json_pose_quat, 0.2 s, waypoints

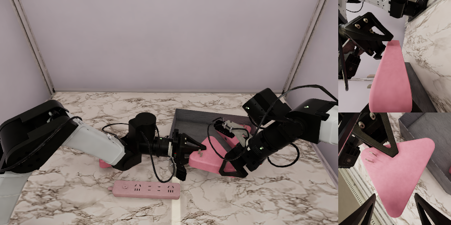R 207 -177 139, 13 48 -87, 72 -65 -25, 79. L 263 -105 129, -7 -99 -8, -15 9 -98, 29. Camera -168 -8 632, 77 0 -64, 1 -100 1
{"right": {"position": [0.207, -0.177, 0.139], "rotation": [0.204, -0.895, -0.365, -0.158], "gripper": 0.079}, "left": {"position": [0.263, -0.105, 0.129], "rotation": [0.075, 0.030, -0.735, 0.673], "gripper": 0.029}}

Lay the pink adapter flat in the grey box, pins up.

{"right": {"position": [0.208, -0.175, 0.137], "rotation": [0.201, -0.897, -0.361, -0.156]}, "left": {"rotation": [0.075, 0.029, -0.735, 0.673], "gripper": 0.000}}
